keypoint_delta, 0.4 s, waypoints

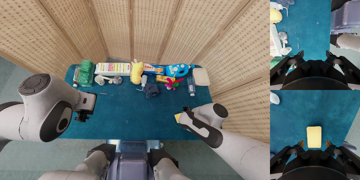R 396 777 80, 0 100 1, 24 1 -97, 85. L -250 544 100, -1 100 -1, -8 -1 -100, 85. Camera 853, 0 93 37, 100 0 0

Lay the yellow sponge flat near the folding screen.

R503524504499500498502498499
